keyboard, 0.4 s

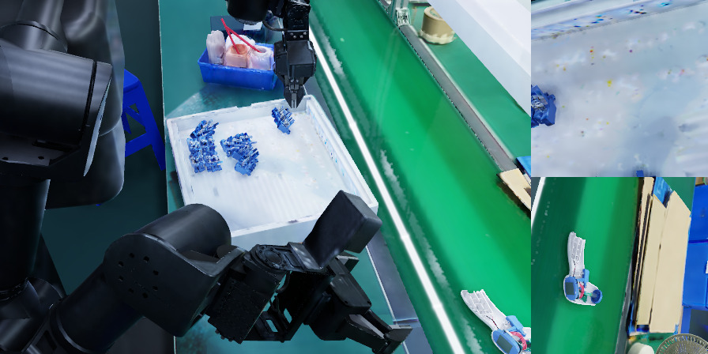R 141 574 410, 77 54 35, 42 -1 -91, 107. L 52 659 974, 0 100 0, -100 0 -5, 0. Camera 780, -1 67 74, 100 1 0

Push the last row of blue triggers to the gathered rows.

L> d9 f3 w17 q4
